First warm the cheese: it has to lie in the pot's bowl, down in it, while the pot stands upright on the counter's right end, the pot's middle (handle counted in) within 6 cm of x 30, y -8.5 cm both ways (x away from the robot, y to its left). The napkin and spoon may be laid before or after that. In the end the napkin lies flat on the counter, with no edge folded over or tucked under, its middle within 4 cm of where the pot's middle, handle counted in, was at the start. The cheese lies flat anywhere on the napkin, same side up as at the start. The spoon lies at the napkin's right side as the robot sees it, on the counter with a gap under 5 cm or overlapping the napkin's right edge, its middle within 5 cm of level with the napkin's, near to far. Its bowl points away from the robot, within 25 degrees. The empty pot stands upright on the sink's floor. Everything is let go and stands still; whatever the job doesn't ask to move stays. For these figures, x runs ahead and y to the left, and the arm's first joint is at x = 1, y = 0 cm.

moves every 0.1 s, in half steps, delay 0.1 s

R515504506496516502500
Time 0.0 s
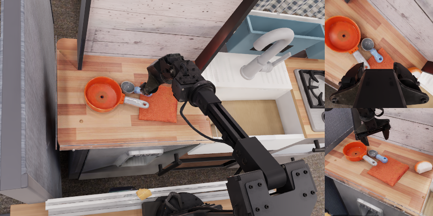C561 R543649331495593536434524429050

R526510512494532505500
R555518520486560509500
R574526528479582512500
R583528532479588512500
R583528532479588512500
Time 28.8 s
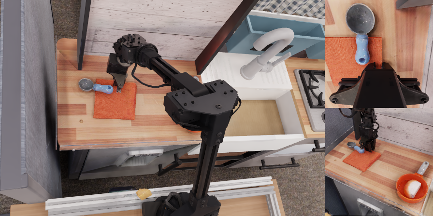C561 R526674340500600496501496400015

R491500498
R491500498
R491500498
R491500498
R492502497
R491500498
R492500497
R492502497
R491500498
R492500497
R492502497
R492500497
R490484500
R488470506
R486442502
R484418498
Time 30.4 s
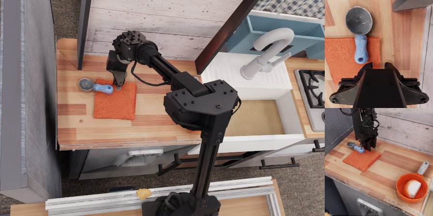C561 R525671341500600496500496400020

R469430485506496502509
R460456470509494502509
R453488456506492502514
R454506451504494501510
R474520468503496500505
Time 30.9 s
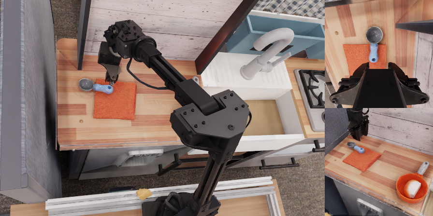C561 R518660336499600499502499400034

R489526484
R502532494498498499500
R506536495495500496500
R504518498498500499500
R502502497
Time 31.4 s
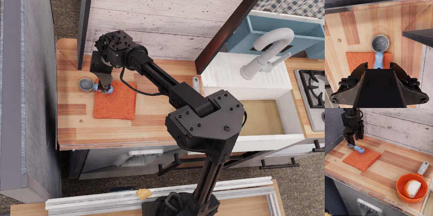C561 R515663334498600501503501400037

R498498499
R500502497
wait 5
R507514498
R514526498502500501500
R511534498
R505538496
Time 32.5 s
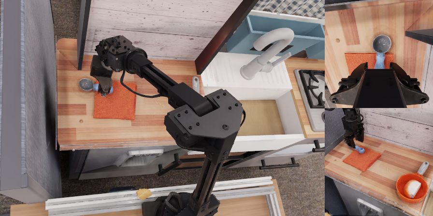C561 R516667333498600502503502400037

R505540496497502498500
R504536495
R501518498498502499472
R500502500500500500472
R500498503500500500483
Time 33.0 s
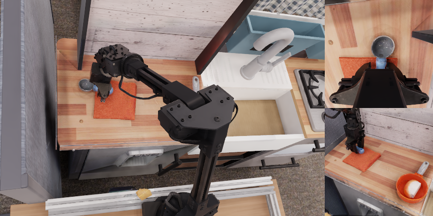C561 R516673332498600501503501400024

R502502501500500500488
R500500500500500500488
R500500500500500500488
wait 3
R498482503
R497462508
R505438506500506500490
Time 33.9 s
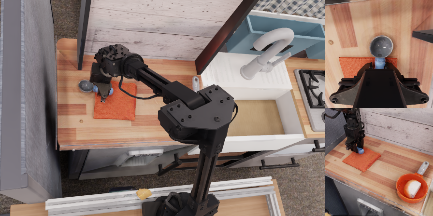C561 R517673332499600500503500400021

R514414508503512502490
R539434501506548502490
R560464500504582501490
R576488492502592501490
R582496486500592500490
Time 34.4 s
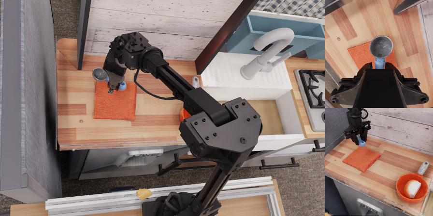C561 R525660331499600500464500407021

R584496487501590498490
R584496487503590500490
R580500487503592500490
R577504487502592501490
R549516494502554501490
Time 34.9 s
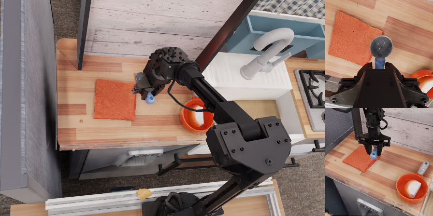C561 R544660327501600500407500464021

R525528496500518500490
R505534494
R500534493496504499490
R500518497497504500490
R499500502503502500490
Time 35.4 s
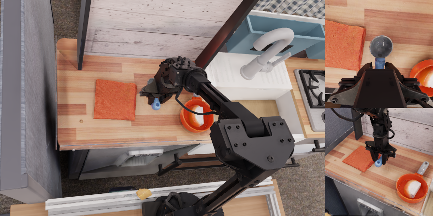C561 R549665327500600500402501479021

R499496502
hold
hold
hold
hold
R500512500
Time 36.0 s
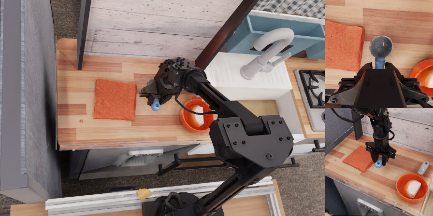C561 R549666327501600500402501480021

R501524498
R501530496
R501536496
R501534496496500499490
R502528494
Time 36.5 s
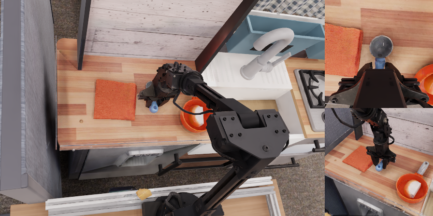C561 R549671327500600502402501481021

R501514498497500500514
R500502500500500500514
R498500499500500500511
hold
hold
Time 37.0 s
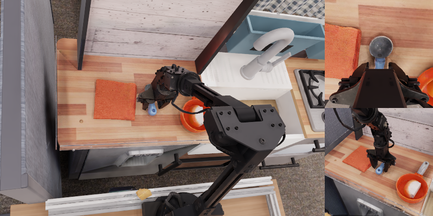C561 R549673327501600502402501481033

hold
R499484504
R498466509
R504438508
R510414510
R544430505504506501500
R581458498504514501500
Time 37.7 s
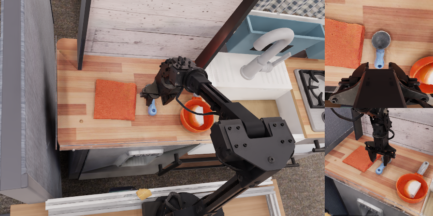C561 R550663326501600500402501481034

R612482486502520501508
R623490482500522500508
R610502479497522500508
R589504484500518500500
R551516488500510500500
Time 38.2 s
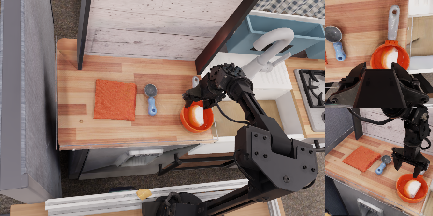C561 R576659324501600502400501496043

R523526492
R504532495496500502500
R498534493493500502500
R498516496
R500500500501498498500
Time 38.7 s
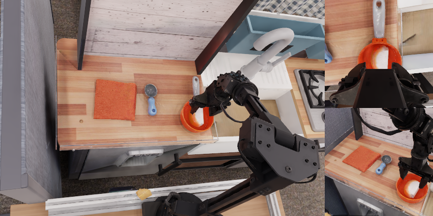C561 R580664323501600501400501500044

R502496501
hold
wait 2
R501514498
R500526500500500500500
R501534498
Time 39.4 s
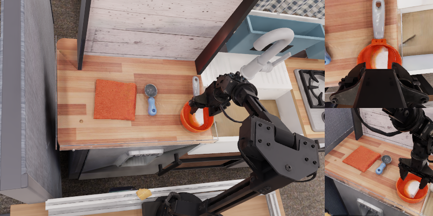C561 R580665323501600502400501499044

R500540497
R499536494
R498532493496500502500
R498516496496500502480
R500502500499502502480
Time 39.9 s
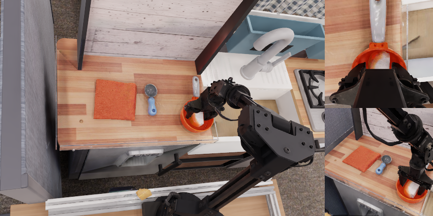C561 R580673323501600501400501500041

R500498500502500501488
R500500500500500500490
R500500500500500500491
R500500500500500500491
R501484506
R501466508
R497440508
R493412512
